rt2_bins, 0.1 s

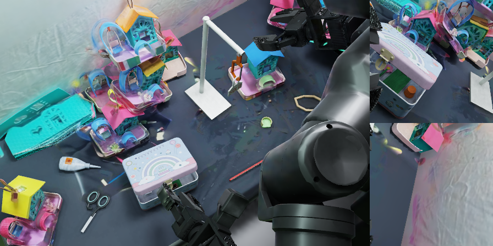R 384 -228 180, 82 12 -56, 14 -99 -2, 82. L 218 268 132, 77 -29 -56, -63 -42 -65, 39. Camera -22 469 1084, 33 -33 -89, -70 -71 0

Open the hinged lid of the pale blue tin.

0 128 128 128 128 128 128 0 128 128 128 159 118 106 130
